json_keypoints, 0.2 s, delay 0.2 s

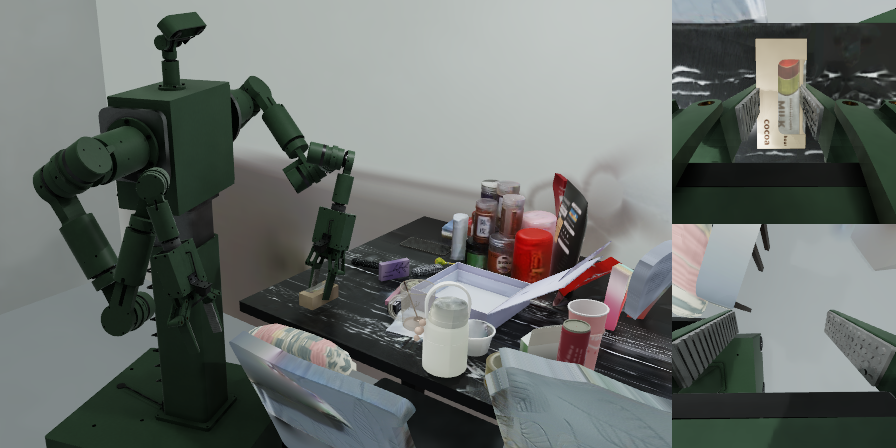R 320 -441 101, 31 -1 -95, -2 -100 0, 85. L 407 -25 46, -12 -32 -94, -94 35 0, 40. Camera 1033 -1614 854, -32 88 -34, 94 34 0
{"right": {"points": [282.8, -439.5, 214.9, 321.1, -388.2, 100.6, 319.1, -493.4, 101.1]}, "left": {"points": [421.7, 12.8, 159.2, 379.2, -15.0, 46.4, 435.0, -35.8, 46.3]}}

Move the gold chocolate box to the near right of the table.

{"left": {"points": [422.5, 13.4, 142.4, 380.8, -14.5, 29.6, 435.4, -34.9, 29.5]}}
